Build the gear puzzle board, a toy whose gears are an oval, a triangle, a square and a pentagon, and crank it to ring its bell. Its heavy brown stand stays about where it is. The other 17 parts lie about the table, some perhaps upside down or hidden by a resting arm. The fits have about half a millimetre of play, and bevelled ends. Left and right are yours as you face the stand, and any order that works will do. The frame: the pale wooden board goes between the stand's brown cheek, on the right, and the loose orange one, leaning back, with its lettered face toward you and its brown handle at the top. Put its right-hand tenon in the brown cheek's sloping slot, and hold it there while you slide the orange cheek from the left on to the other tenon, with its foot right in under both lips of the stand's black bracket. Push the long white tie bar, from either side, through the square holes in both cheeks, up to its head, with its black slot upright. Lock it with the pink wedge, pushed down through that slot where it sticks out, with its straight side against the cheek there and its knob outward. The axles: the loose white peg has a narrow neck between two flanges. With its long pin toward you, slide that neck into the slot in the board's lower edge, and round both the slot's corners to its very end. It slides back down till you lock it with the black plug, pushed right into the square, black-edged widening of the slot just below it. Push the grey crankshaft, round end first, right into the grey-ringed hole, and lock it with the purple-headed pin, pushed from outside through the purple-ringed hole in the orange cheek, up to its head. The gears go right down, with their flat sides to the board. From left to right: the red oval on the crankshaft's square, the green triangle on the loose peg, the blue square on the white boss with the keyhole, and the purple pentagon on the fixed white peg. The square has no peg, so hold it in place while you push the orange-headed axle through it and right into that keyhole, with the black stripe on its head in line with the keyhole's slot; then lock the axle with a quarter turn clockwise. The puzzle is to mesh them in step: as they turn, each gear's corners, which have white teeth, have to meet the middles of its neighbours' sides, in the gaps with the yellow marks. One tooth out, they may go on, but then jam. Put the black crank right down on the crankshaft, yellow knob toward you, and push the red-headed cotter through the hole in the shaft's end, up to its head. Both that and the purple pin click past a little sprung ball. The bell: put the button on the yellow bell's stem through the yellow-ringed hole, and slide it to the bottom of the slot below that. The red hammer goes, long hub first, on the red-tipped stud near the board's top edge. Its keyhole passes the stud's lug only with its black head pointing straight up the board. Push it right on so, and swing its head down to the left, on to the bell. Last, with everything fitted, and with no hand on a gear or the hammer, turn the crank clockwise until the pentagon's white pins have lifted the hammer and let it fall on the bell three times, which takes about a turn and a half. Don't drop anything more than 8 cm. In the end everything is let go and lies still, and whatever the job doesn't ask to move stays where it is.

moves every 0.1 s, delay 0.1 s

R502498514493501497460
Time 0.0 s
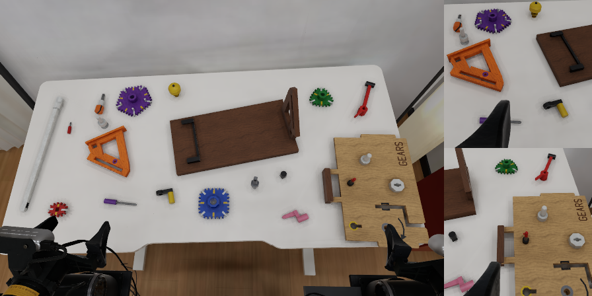C565 R578639270505559581600500493100 L426639275510554583599497490100

R505497528485501495460
R508498539482501494473
R510499544483501494492
R510500537487501495500
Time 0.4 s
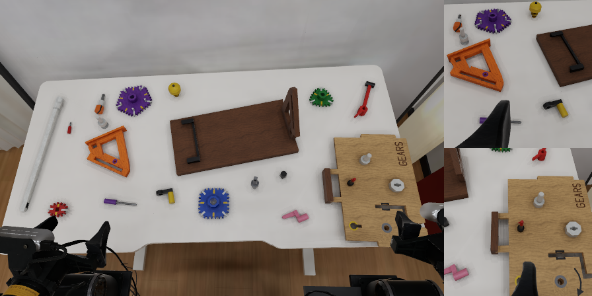C565 R579639278508572569600495493059 L426639275510554583599497490100

R512505535488501496500
R515510536488500497500
R514513538487499499500
R515517537488499499500
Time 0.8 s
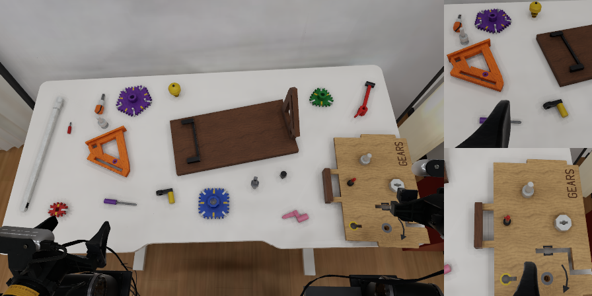C565 R584643290512584553599490493058 L426639275510554583599497490100

R517521535488499499500
R518523534488500500500
R513516524492500500500
R514518522493500500500
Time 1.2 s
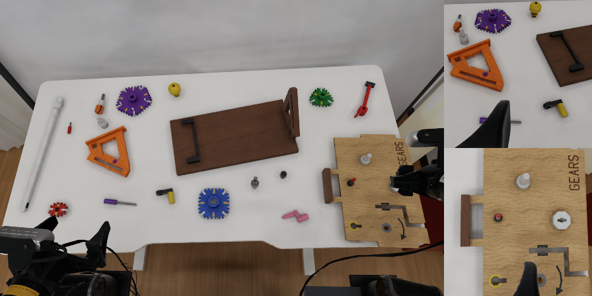C565 R589650299512591540599490495058 L426639275510554583599497490100

R516524522492500501500
R519529525491500501500
R514522519493500501500
R514524516493500501500
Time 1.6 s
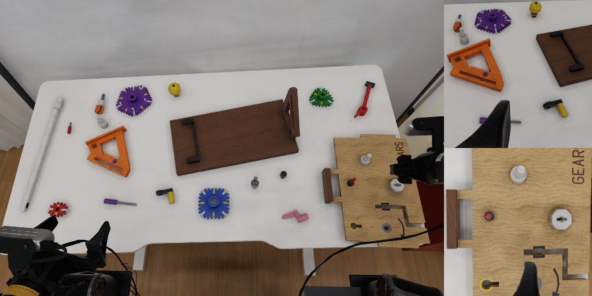C565 R594661306510596527600491496058 L426639275510554583599497490100

R516527516493500502500
R518534517492500502500
R514525513494500502500
R514526511494500502500
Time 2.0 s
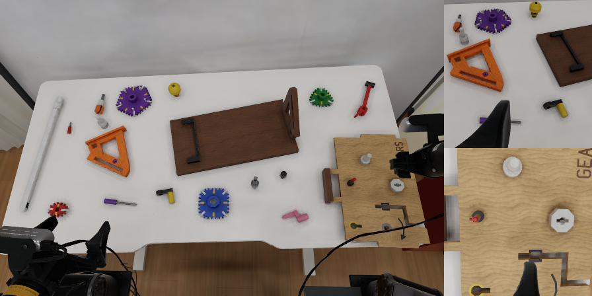C565 R599670309507598518600493497058 L426639275510554583599497490100

R515530510494501502500
R517537510492501503500
R513527507495501502500
R512525505496500502500
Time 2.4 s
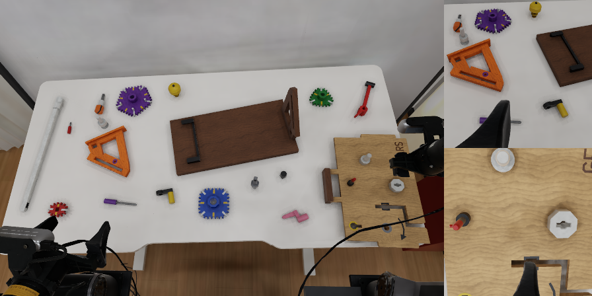C565 R603681311504600509600496496058 L426639275510554583599497490100

R511525504496500502500
R510525504496500502500
R509522503496500502500
R507514503
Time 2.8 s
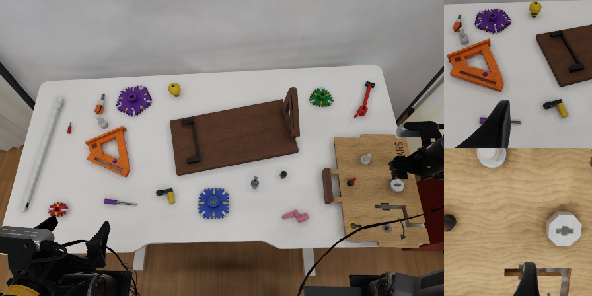C565 R605688312502600503600499497058 L426639275510554583599497490100

R506511503
R505511502499501501500
R505511502
R505511502499501501500
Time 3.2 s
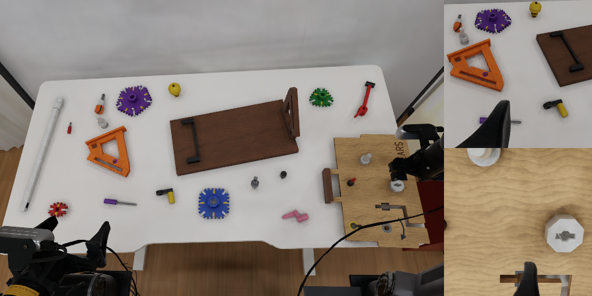C565 R607692311500600501600500497058 L426639275510554583599497490100

R505510502499500501500
R505509502
R505509501499500501500
R504507501
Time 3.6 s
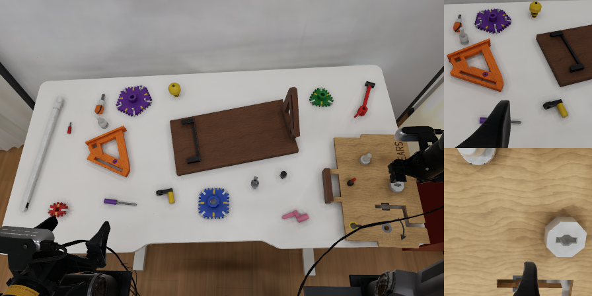C565 R607695311499600499600501497058 L426639275510554583599497490100

R503504502
R503502502
R502501502
R502502502
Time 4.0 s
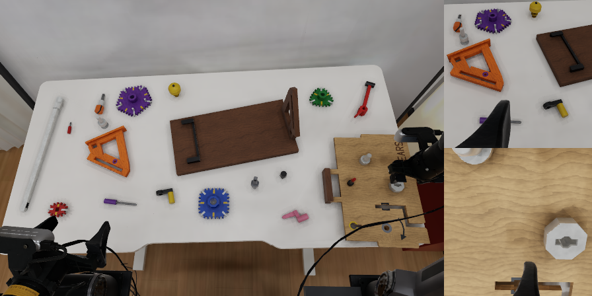C565 R608696311499600499600501497058 L426639275510554583599497490100

R502502502
R502501501
hold
hold
hold
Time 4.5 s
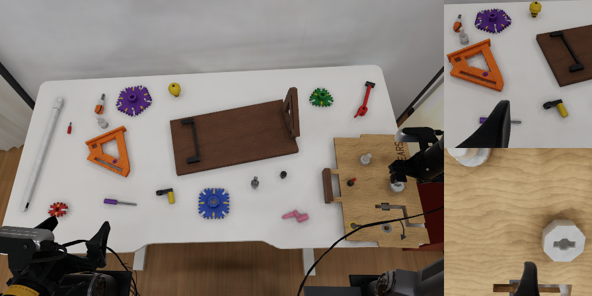C565 R608696312499600499600501496058 L426639275510554583599497490100

hold
R500511501
R500519502500501500500
R500520502
R499519500
R497517498
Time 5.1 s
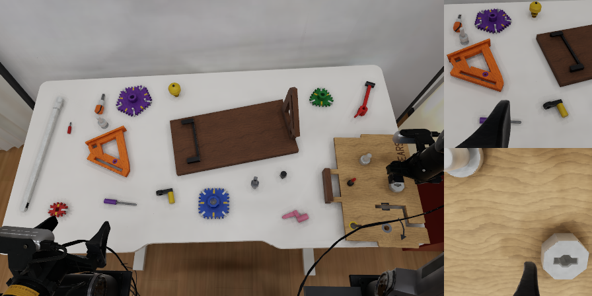C565 R609701313499600500600501496058 L426639275510554583599497490100

R497516497
R496514496
R496511496
R496510496
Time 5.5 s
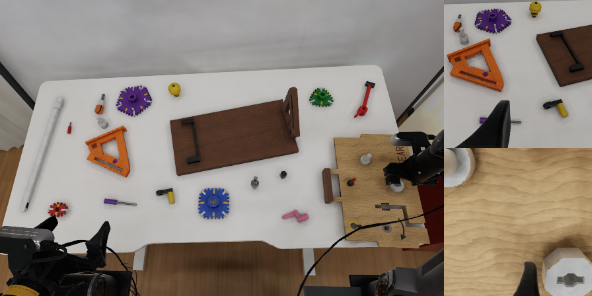C565 R609706313499600501600501495058 L426639275510554583599497490100

R496510496
R495511495
R495509495
R495506495
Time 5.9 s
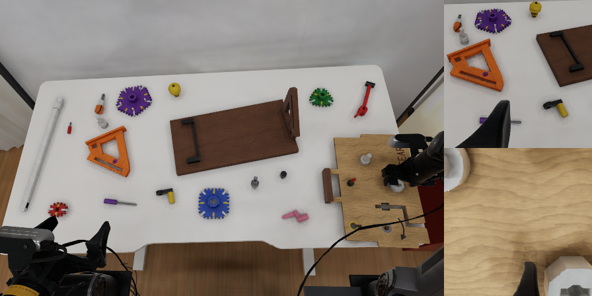C565 R609708313499600501600501495058 L426639275510554583599497490100

R495503496
R495502496
R495502495
R496502495499499500460
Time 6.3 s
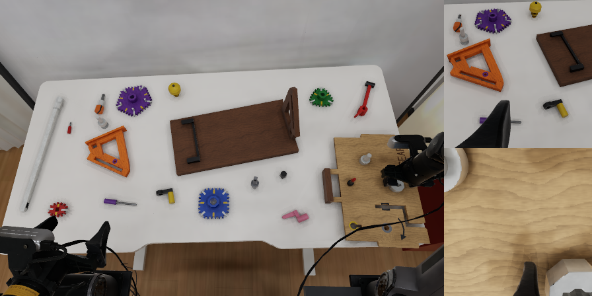C565 R609709313499600501600501495058 L426639275510554583599497490100

R497502496499499500460
R498501498499500500460
R499500499500500500467
R499500499500500500467
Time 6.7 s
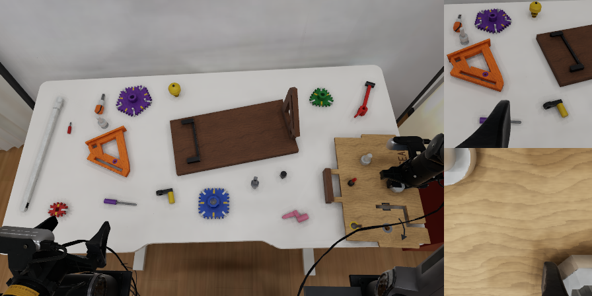C565 R609709312499600500600501495034 L426639275510554583599497490100

R499500499500500500467
hold
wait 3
R500489499 L502495514499500499460
R500479499 L504491528498500497460
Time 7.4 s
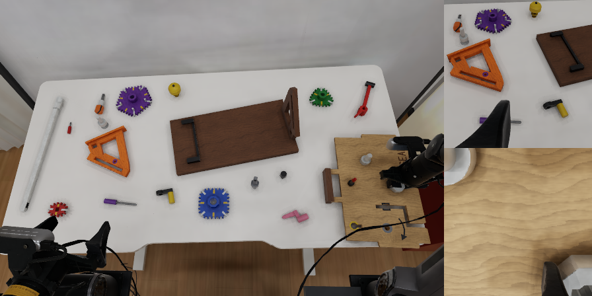C565 R608709312499600500600501495034 L426639276510555583599497490085

R501477500 L504489530498501497460
R502468503 L504488535500500496472
R503461504 L504489540500500495485
R504456505 L504490545499500495495
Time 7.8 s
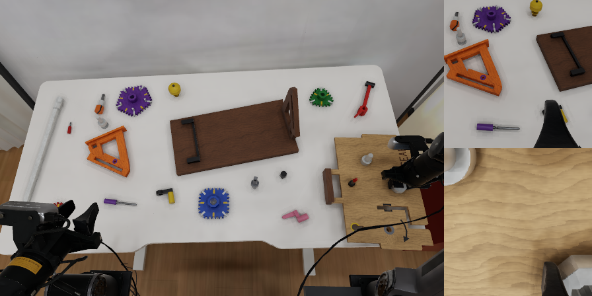C565 R607703310498600498600502495034 L427638286511559580599494491039

R505464507 L504490534500500495500
R503461504504500498490 L501494535500498496500
R500457499507500497490 L500498539500498496500
R498451496508501496490 L500501545499497495500
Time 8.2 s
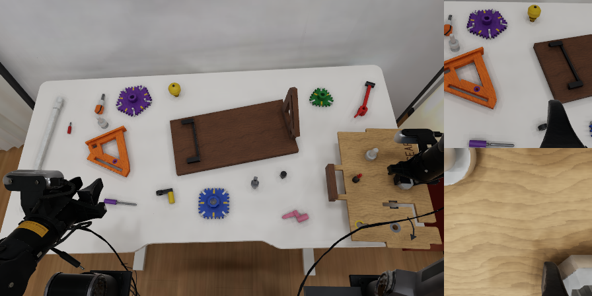C565 R607692310499600501600501496034 L428638298512562578599490492038

R499462496506501497490 L500498534501498497500
R489472507508502500490 L498502534501497497500
R480478518512503502490 L497507537500497497500
R473478526515503504490 L496510542499496497500
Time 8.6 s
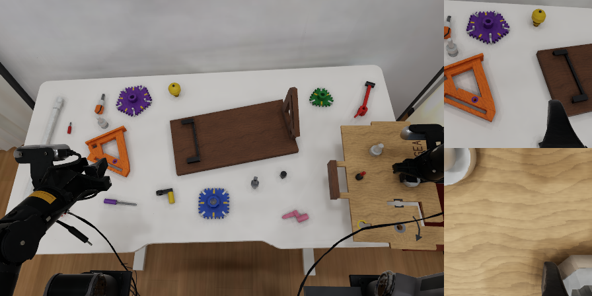C565 R603684309500600507600500496034 L428641309512564576599487495038

R479480524514504503490 L497505532500497498500
R480482530514505504490 L495508531500496498500
R477483534514506506490 L493513533500495498500
R472483539515507507490 L492519537499494498500
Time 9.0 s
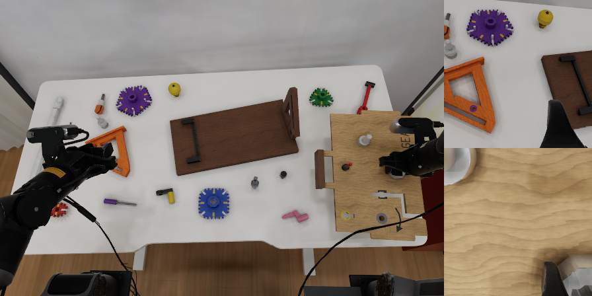C565 R595682316496598518600506493034 L427646319511566574599485499038

R478484533513506506490 L493513530500495499500
R478483534513506506490 L492515528500495500500
R475483536514507507490 L490519528499494500500
R471482540515508509490 L488524531499493500500
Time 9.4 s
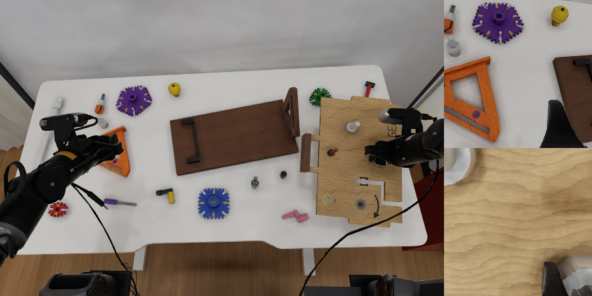C565 R586681323490596527599513490034 L425655328507570571599486504038

R478483534513507507490 L490517525500494500500
R477482534512507508490 L490519523500495500500
R473480535513508509490 L488524523499494501500
R469478539514510510490 L486530525499494502500
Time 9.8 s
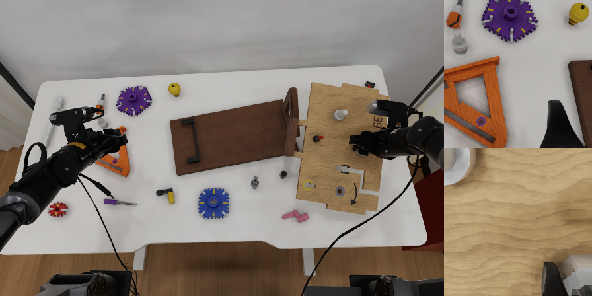C565 R576680330484592536597522486034 L422663334503572569599487510038

R476478535513508508490 L489522519500495501500
R476477534512509509490 L489522518500495501500
R472475535513510510490 L488527518499494501500
R467473537514512511490 L487534519499493502500
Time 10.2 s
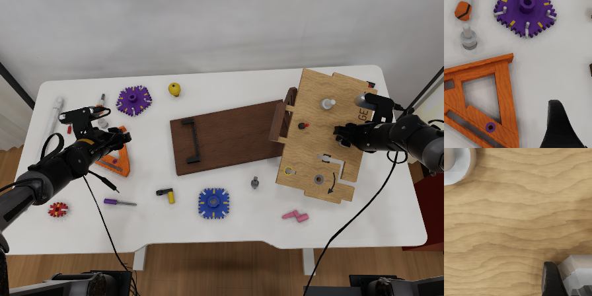C565 R567679336479588543593531482034 L419673339498575566598489515038

R475474532512510509490 L489524515500495502500
R476475530511511510490 L489524513500495502500
R473475530511512510490 L488529512499495503500
R468474531511514512490 L486536512498494503500
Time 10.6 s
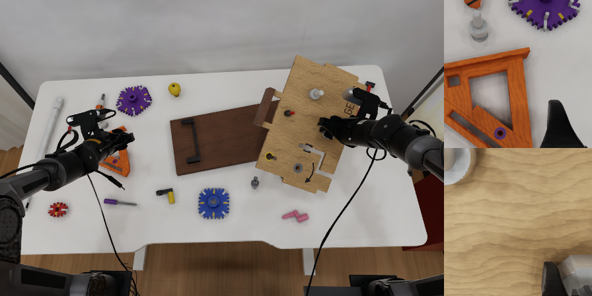C565 R557677341476583551588540476034 L416684342493577564598492520038

R475474527510511510490 L488526509499495502500
R473474525509513511490 L488526507500496503500
R468473525509515512490 L487530506500495504500
R469473525509515512490 L488529505499495504500
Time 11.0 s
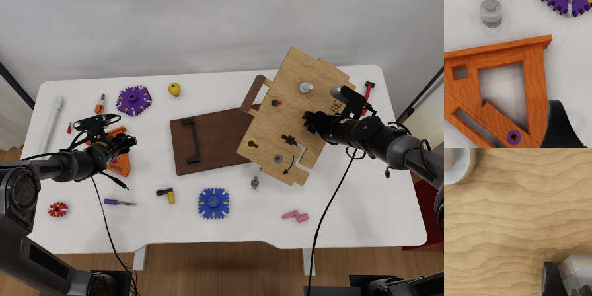C565 R547677344475579556581549467034 L413696344488579560597497524038

R465472522510515514490 L488526504499496503500
R462470521510515515490 L488524503499496503500
R468470520510514513490 L490519503500497503500
R466469518510514515490 L493510503501498502500
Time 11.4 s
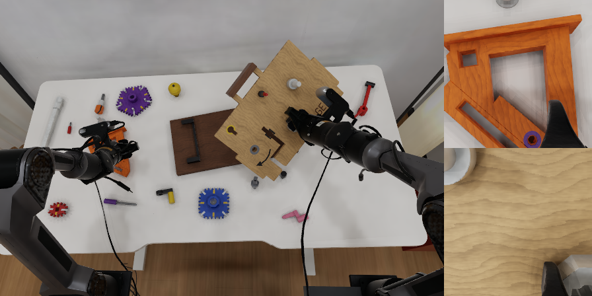C565 R535676345474575561570558458034 L410705343483580557596501527038

R463468516510515517490 L495502503502498501500
R467468516510514516490 L496499504
R465467512509514517490 L497499503
R462467509510514517490 L498499503
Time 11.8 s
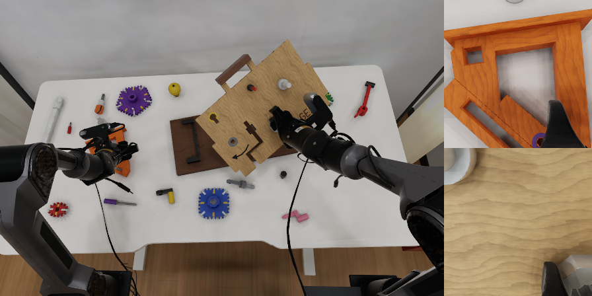C565 R524675344473570566555567451034 L409706343482580557596501528038

R468468510509513515490 L498499503
R469472504507516516490 L498500502
R468474498506518516490 L499500502
R477474502506515514490
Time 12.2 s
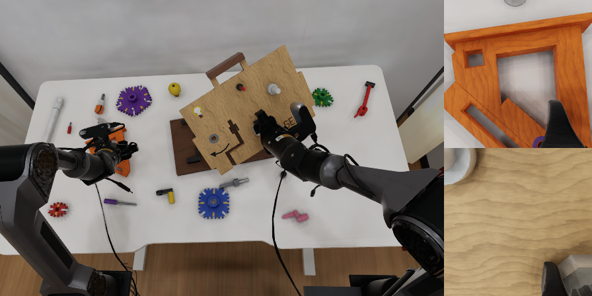C565 R513675341475566570539574445034 L409706344482579558596501528038

R476480498504516513490
R474485495503517512490
R478484497503516510490
R475492503503513508490
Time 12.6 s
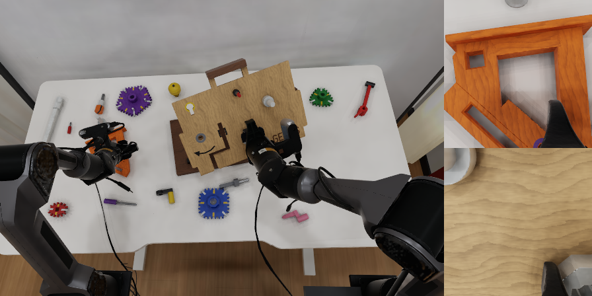C565 R507677335479566572524575438034 L409705344481579558596501529038

R471499511503511506490
R470503515504510505490
R477503523504507504490
R484500529505504504490
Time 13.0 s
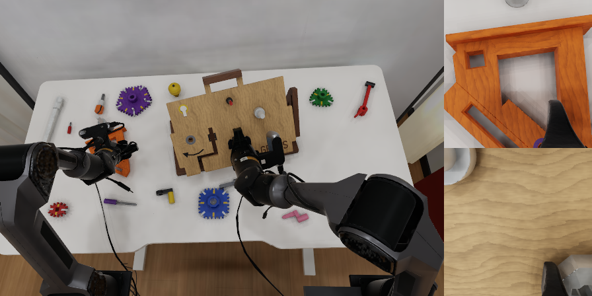C565 R499686334486568572515573433034 L409705344481579558596501529038

R489495532506503504490
R492491533507502504490
R492485528507501504490
R492482525507500504490
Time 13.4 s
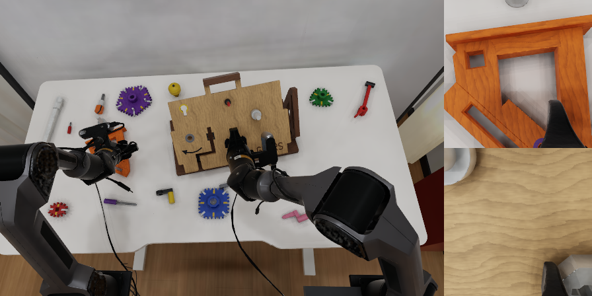C565 R499693339488569572513572432034 L409705344481579558596501529038

R492480524507499504490
R493480525507500504490
R494480525507500503490
R494479524507500503490
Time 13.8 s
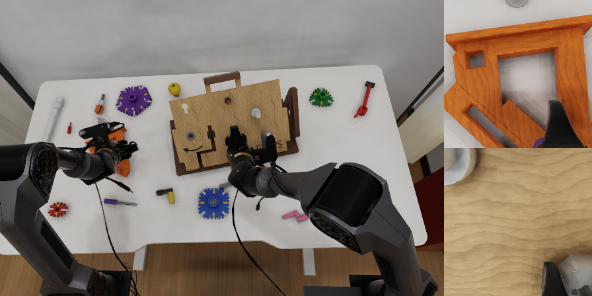C565 R499695342488569571513572432034 L409705344481579558596501529038

R494479524507500503490
R494479524507500504490
R494477522507500504490
R493475520507500504490
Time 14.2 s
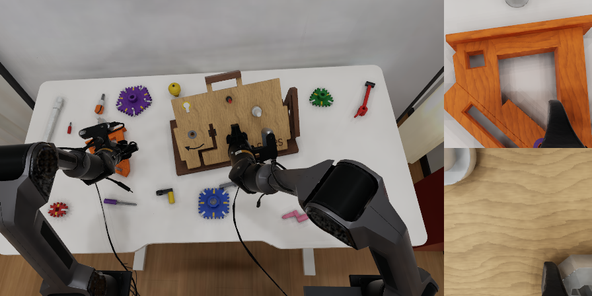C565 R500696344488569571513572432034 L409705344481579558596501529038

R492474518507500504490
R492474518507500504490
R492474517507500503490
R493474517507500503490
R495477515506500502490
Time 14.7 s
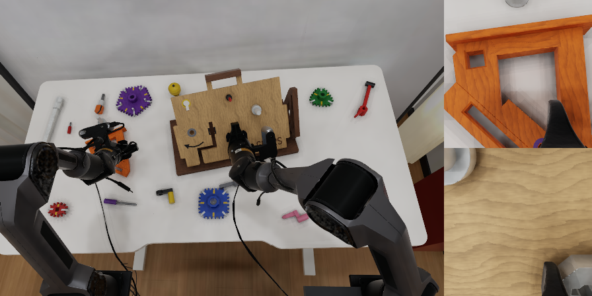C565 R498695346487568573512574433034 L409705344481579558596501529038

R498483510505500501490
R499487506504500501490
R500492503
R500496501
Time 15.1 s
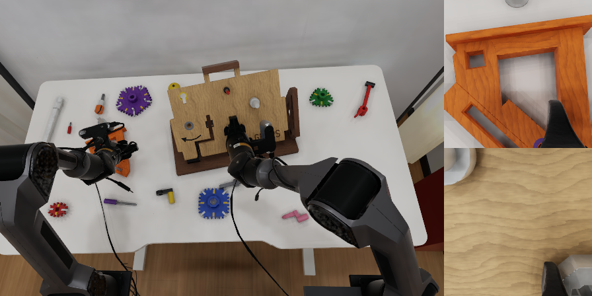C565 R498691348486565575512576437034 L409705344481579558596501529038

hold
hold
hold
R503501500
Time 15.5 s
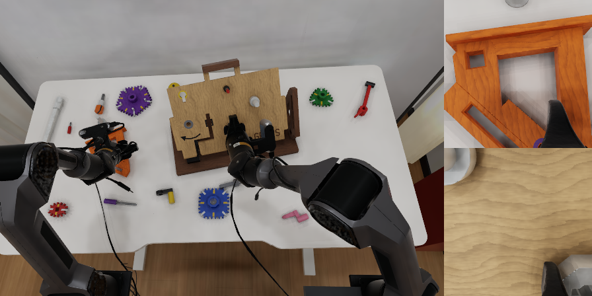C565 R497690348486564575511577437034 L409705344481579558596501529038

R505501500
R507501500
R508502499
R508503498
